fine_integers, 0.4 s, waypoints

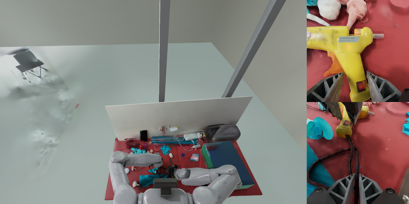R 296 -57 26, 42 48 -77, 76 -65 1, 4. L 351 51 21, 22 8 -97, 38 -92 1, 32. Camera -81 41 1311, 70 2 -71, 0 -100 -2
29605,-5684,2569,-24687,-11414,-9030,445,35148,5107,2097,-30298,-6033,-3542,3227

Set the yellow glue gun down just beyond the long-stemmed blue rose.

29239,-4956,2655,-24542,-11449,-8968,0,35110,5181,2076,-30310,-6067,-3535,4977
